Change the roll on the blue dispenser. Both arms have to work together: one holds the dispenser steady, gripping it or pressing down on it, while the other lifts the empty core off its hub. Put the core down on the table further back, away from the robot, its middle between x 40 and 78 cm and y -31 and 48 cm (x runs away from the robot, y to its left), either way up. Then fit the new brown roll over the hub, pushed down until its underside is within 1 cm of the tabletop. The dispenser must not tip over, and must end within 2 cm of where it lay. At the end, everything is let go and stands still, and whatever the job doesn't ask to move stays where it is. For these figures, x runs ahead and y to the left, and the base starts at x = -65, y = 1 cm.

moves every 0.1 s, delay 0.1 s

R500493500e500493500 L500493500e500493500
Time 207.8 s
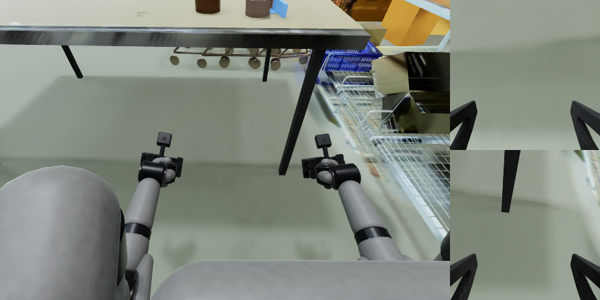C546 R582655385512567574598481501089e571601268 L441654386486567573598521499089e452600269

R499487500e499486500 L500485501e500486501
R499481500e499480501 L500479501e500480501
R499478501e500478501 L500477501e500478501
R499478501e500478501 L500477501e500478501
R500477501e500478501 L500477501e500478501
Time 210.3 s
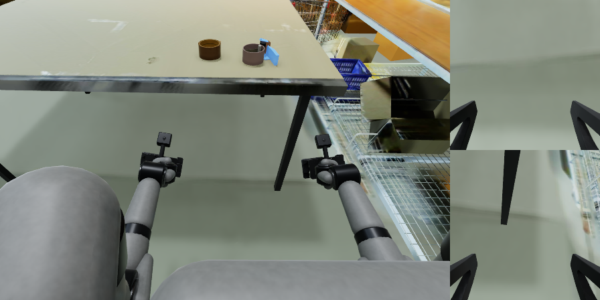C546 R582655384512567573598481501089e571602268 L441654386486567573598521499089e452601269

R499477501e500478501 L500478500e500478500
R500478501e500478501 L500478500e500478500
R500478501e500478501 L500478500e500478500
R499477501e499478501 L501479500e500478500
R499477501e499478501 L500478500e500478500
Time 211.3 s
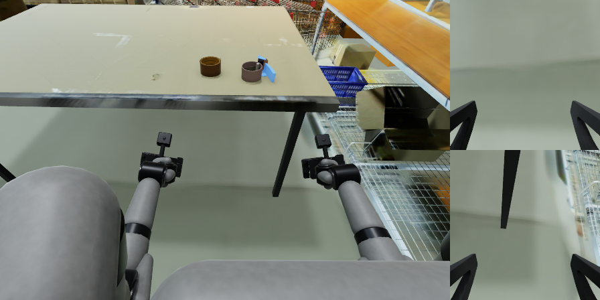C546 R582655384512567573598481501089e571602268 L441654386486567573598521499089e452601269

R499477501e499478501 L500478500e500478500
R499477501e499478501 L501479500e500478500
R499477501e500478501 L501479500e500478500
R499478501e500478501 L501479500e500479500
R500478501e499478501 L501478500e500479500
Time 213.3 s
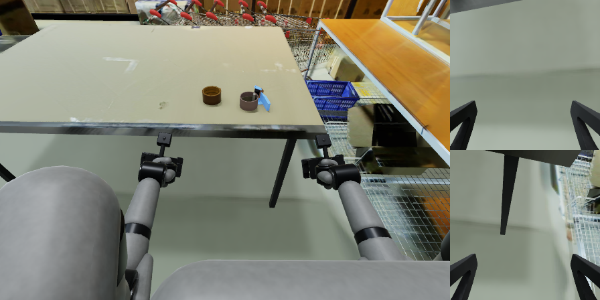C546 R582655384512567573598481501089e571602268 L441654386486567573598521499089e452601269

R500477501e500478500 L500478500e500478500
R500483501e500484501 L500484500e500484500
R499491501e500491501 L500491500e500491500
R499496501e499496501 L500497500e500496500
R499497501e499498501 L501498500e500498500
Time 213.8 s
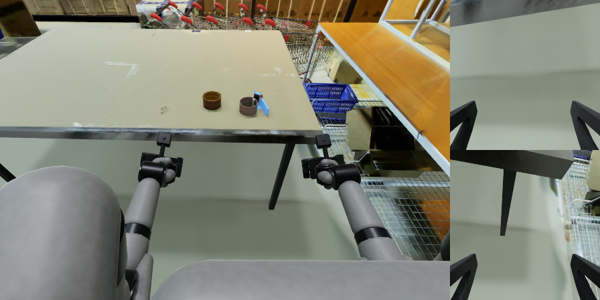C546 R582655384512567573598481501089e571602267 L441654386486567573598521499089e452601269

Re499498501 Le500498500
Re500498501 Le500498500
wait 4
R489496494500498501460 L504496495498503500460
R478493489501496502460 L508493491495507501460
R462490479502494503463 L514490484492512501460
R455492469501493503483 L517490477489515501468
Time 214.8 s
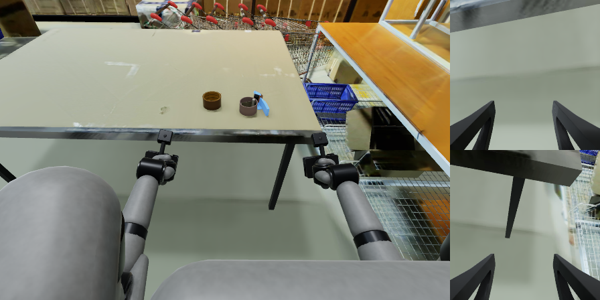C546 R576651383508565575598483504048e571603264 L443651384490569572597522493046e449600268

R447491465501491504500 L518487475488517502484
R447490465501491504500 L518487474488517502500
R447488465502491504500e489507467 L518486474488517502500
R447487465502491505500e488506468 L516482477489517502500
R446488465501491505500 L516481479489517502500
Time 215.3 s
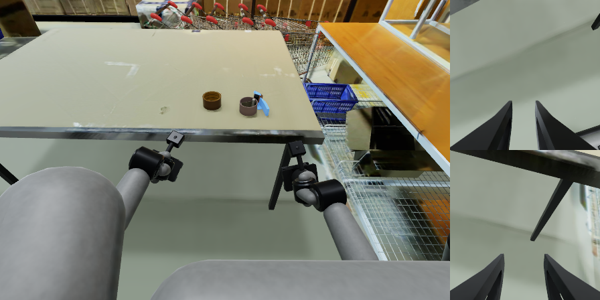C546 R548644367491562578597489519037e568607249 L453645371507582556590519461021e435593264

R445486467502491504500 L516481478488517503500
R448485468503492503500 L517481477488517503500
R450487467502492503500 L516480478489517502500
R449486468502491503500 L514480479489517502500
R451484470503491503500e489499483 L514481479489516502500
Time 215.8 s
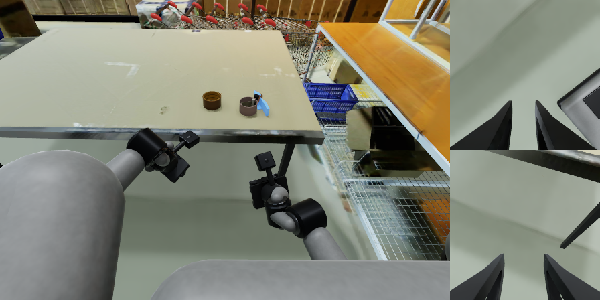C546 R518637350473558576593497535037e565608238 L463637359519592534573510432021e423579269

R459487475503493503500e487499484 L512482482491514502500
R462490477501494504500 L510483485492512502500
R473490486502496502500 L506488489494508502500
R483491492502498501500 L504490494496506502500
R494496497e494499495 L501494498498503501500
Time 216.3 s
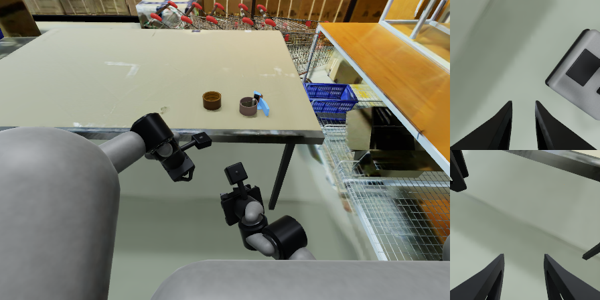C546 R498632338461555574588501547037e562607233 L470631350522596516557501418021e418566275

R498497500e494499496 L499497500
L497499501
R500498501 L497499501
L498499501
R500498501 L498499501
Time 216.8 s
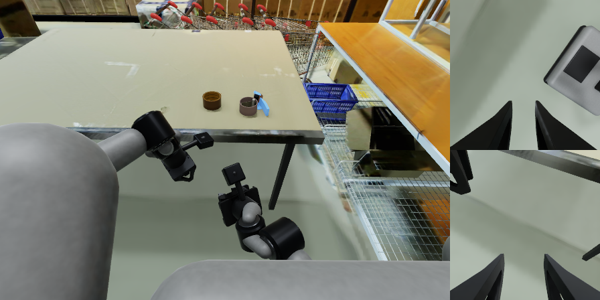C546 R497631338461554574589500546037e560607232 L471630350522596514555500416021e418564276

L498499501
L498499501
L498499501
L499498501
hold
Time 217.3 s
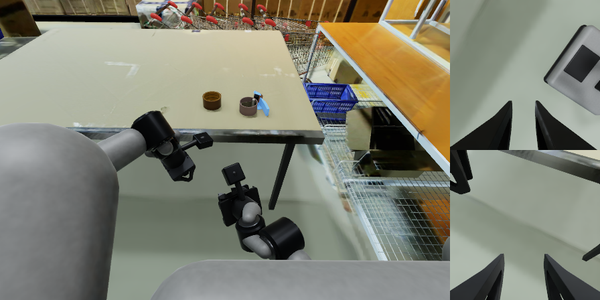C546 R497631338461554574588500547037e560607232 L470630350522597514555500416021e418564276

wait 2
B505500498
B510500496
B515500495
B518500494
B519500494
B519501494
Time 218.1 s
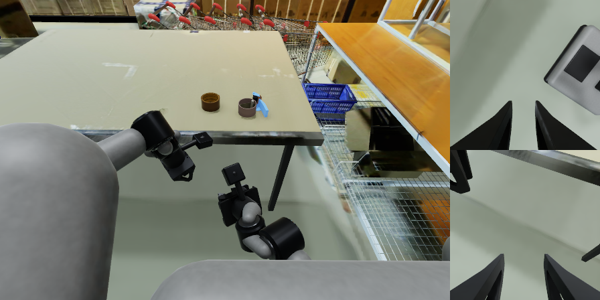C546 R497631338461554574588500547037e560607232 L470630350522597514555500417021e418564276

B519501494
B519501494
B519501494
B519501494
B519501494
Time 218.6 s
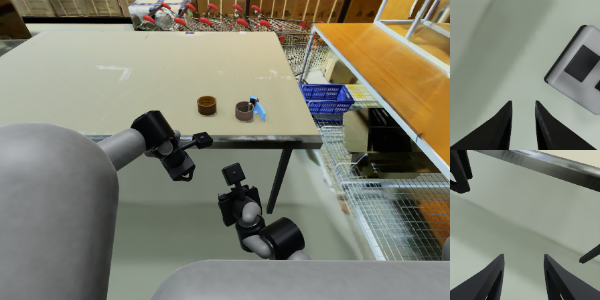C546 R497631338461554574588500547037e560607232 L470630350522597514555500417021e418564276

B519501494
B519501494
B519501494
B519501494
B519501494
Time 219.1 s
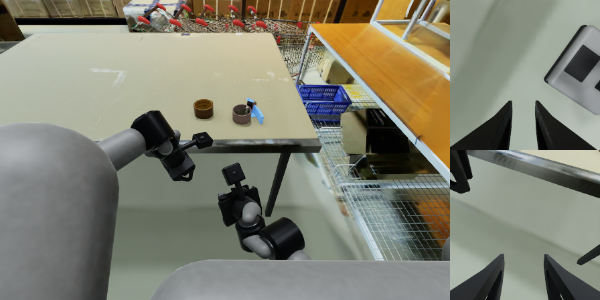C546 R497631338461554574588500547037e560607232 L470630350522597514555500417021e418564276

B519501494
B519501494
B519501494
B519501494
B519500494
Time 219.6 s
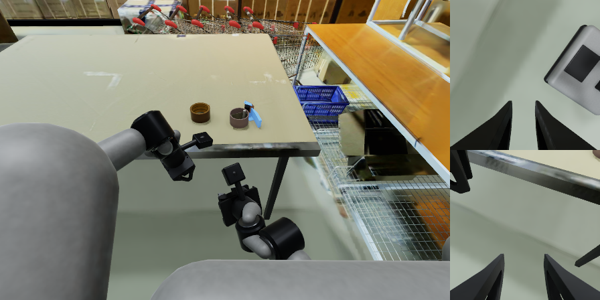C546 R497631338461554574588500547037e560607232 L470630350522597514555500417021e418564276

B519500494
B519500494
B519500493
B519500494
B519500494
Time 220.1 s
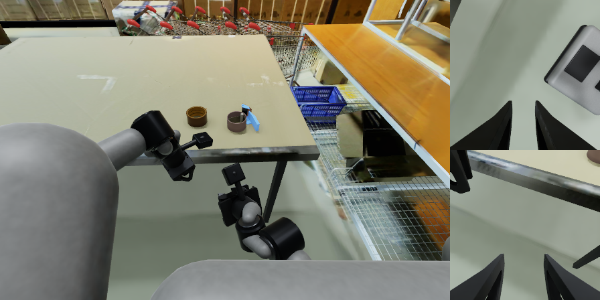C546 R497631338461554574588500547037e560607232 L470630350522597514555500417021e418564276

B519500494
B519500494
B519499494
B519499494
B519499494
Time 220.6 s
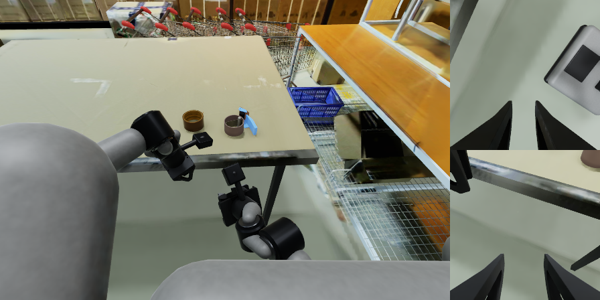C546 R497631338461554574588500547037e560607232 L470630350522597514555500417021e418564276

B519500494
B519500494
B519500494
B519500494
B519499494
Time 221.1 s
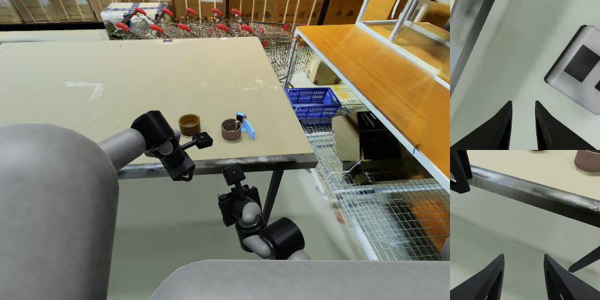C546 R497631338461554574588500547037e560607232 L470630350522597514555500417021e418564276

B519499494
B519499494
B519500494
B519500494
B519500494
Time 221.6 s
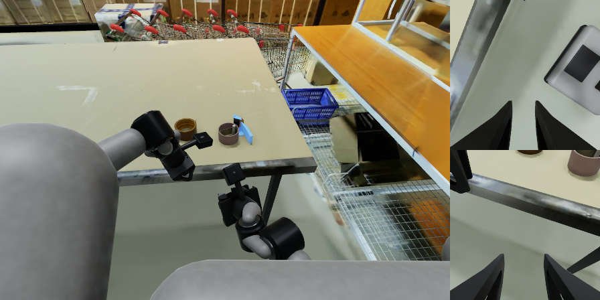C546 R497631338461554574588500547037e560607232 L470630350522597514555500417021e418564276

B520500494
B520500494
B520500494
B519499494
B519499494
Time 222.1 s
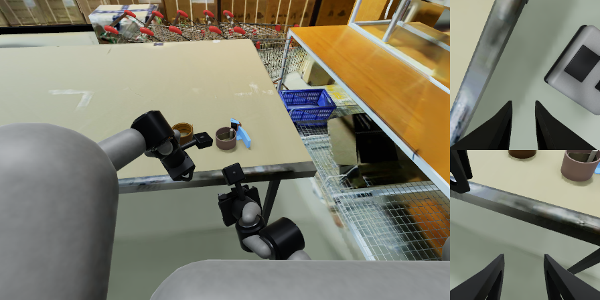C546 R497631338461554574588500547037e560607232 L470630350522597514555500417021e418564276

B519499493
B519500493
B519500494
B519500494
B519500494
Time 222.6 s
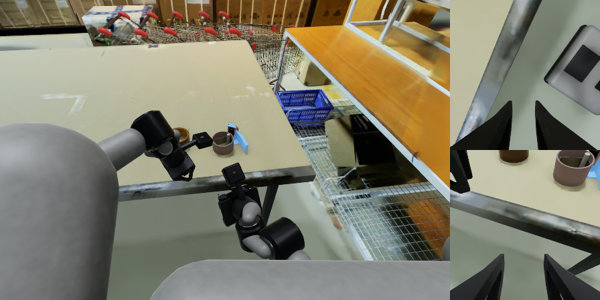C546 R497631338461554574588500547037e560607232 L470630350522597514555500417021e418564276

B519500494
B519500494
B519499494
B519499494
B519499494
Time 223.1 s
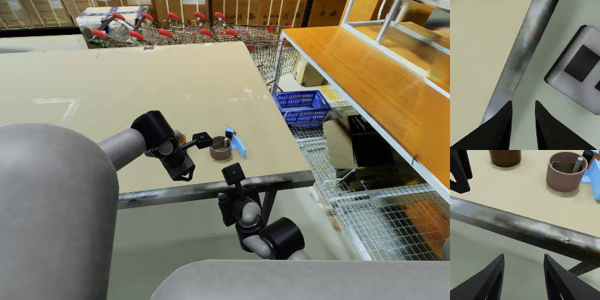C546 R497631338461554574588500547037e560607232 L470630350522597514555500417021e418564276

B520500494
B520500494
B520500494
B519500494
B519500494
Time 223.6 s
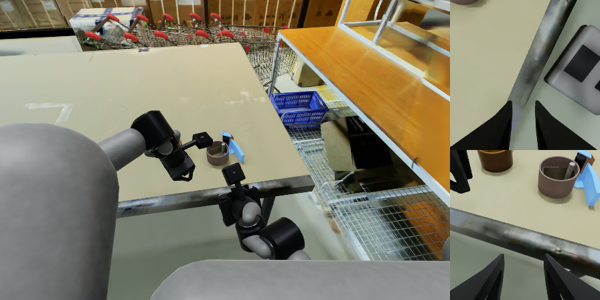C546 R497631338461554574588500547037e560607232 L470630350522597514555500417021e418564276

B519500494
B519500494
B519499494
B519499494
B519499494
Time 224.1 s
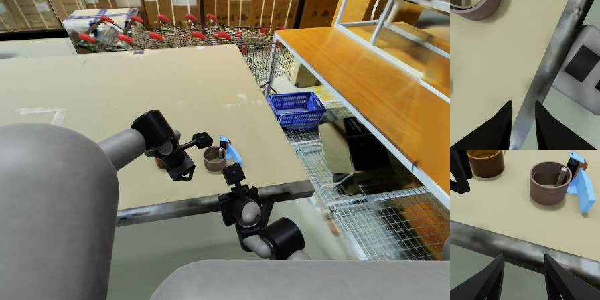C546 R497631338461554574588500547037e560607232 L470630350522597514555500417021e418564276

B519500494
B519500494
B519500494
B520500494
B520500494
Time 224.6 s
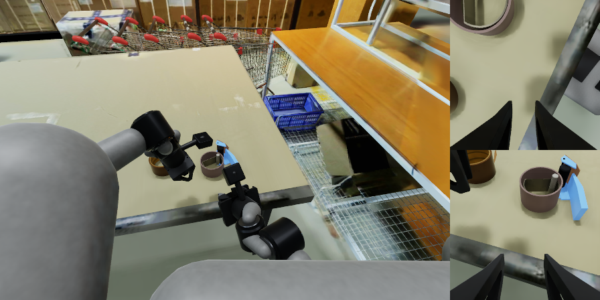C546 R497631338461554574588500547037e560607232 L470630350522597514555500417021e418564276

B520500494
B519500493
B519499493
B519499494
B519499494
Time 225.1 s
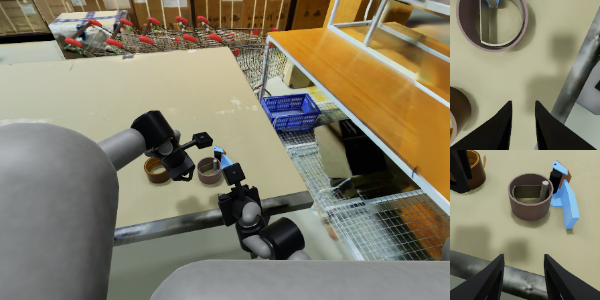C546 R497631338461554574588500547037e560607232 L470630350522597514555500417021e418564276

B519500494
B519500494
B519500494
B519500494
B520500494
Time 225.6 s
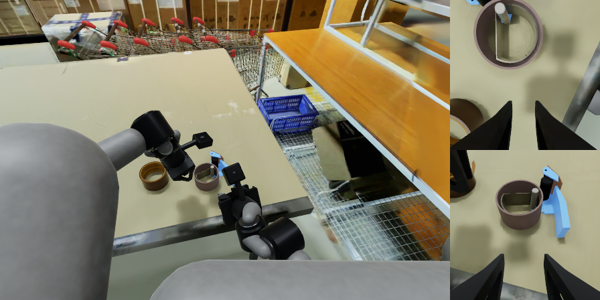C546 R497631338461554574588500547037e560607232 L470630350522597514555500417021e418564276

B520500494
B520500494
B519500494
B519500494
B519500494
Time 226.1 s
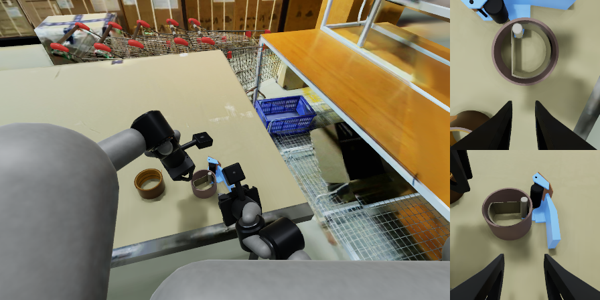C546 R497631338461554574588500547037e560607232 L470630350522597514555500417021e418564276

B519499494
B519499494
B519499494
B519500494
B519500494
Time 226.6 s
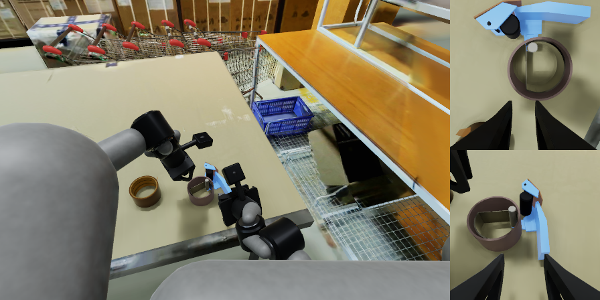C546 R497631338461554574588500547037e560607232 L470630350522597514555500417021e418564276

B520500494
B520500494
B520500494
B519500494
B514500496
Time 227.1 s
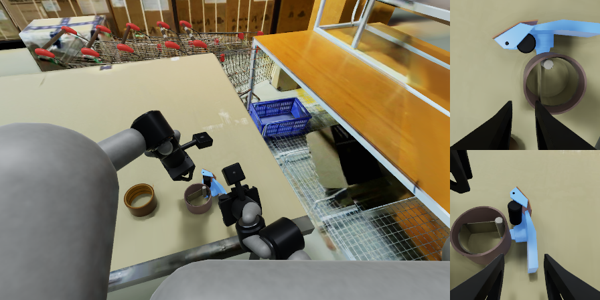C546 R497631338461554574588500547037e560607232 L470630350522597514555500417021e418564276

B509500497
hold
hold
hold
hold
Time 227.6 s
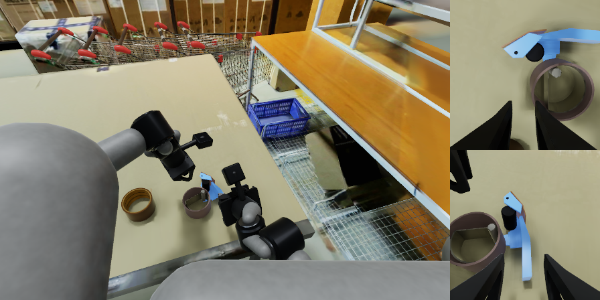C546 R497631338461554574588500547037e560607232 L470630350522597514555500417021e418564276

hold
R500508502 L501509497501499500500
R499517504501499500500 L503517493
R499525504 L503522491500499500500
R498527502 L505521492
R498515501e500500503 L503512497e503505498
R497513501 L501513497
